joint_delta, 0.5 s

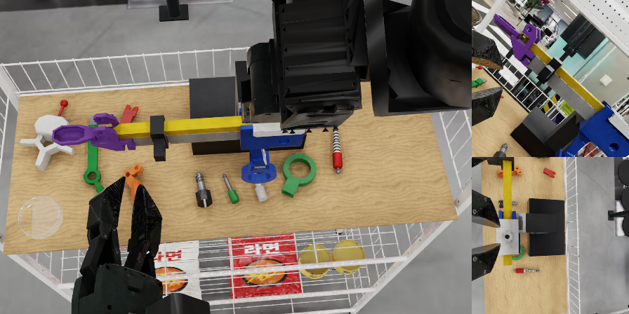R joints -102 -26 102 -92 -166 20 -74, 527 -31 274, 36 -1 -93, -2 -100 1, 22. L joints 6 35 -39 -129 -13 47 25, 498 148 154, 98 -5 -18, -16 -68 -71, 24. Camera 239 38 774, 43 -3 -90, -8 -100 0

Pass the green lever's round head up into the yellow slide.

R500500500501500501500499 L523411645598666402472501
